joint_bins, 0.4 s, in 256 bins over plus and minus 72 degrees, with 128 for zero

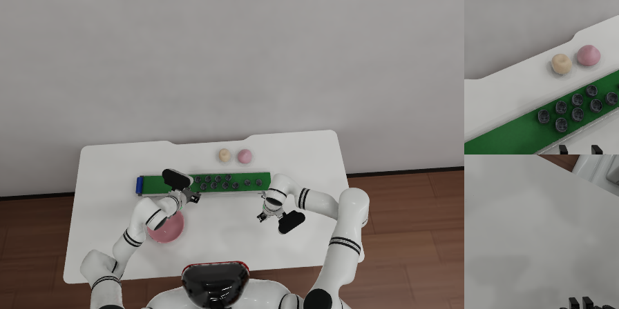R joints 61 78 -151 -88 80 68 214, 307 -184 114, 0 1 -100, -49 87 1, 9. L joints -35 -107 107 102 -30 -85 -19, 409 90 178, 44 -25 -86, -49 -87 0, 32. Camera 65 -43 1296, 40 -2 -92, -8 -100 -1

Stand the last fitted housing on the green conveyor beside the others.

done
